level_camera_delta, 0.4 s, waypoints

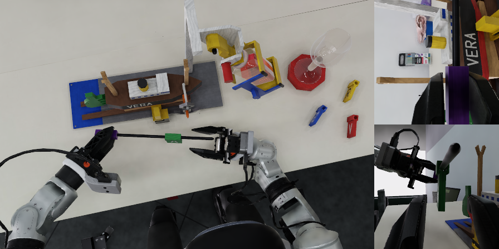R 19 721 109, -89 -44 8, 9 1 100, 34. L -156 693 117, 57 28 77, 3 93 -36, 16. Camera 844, 0 98 19, 100 0 0

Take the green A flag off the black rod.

R491498497501495503501 L500501500500500500484
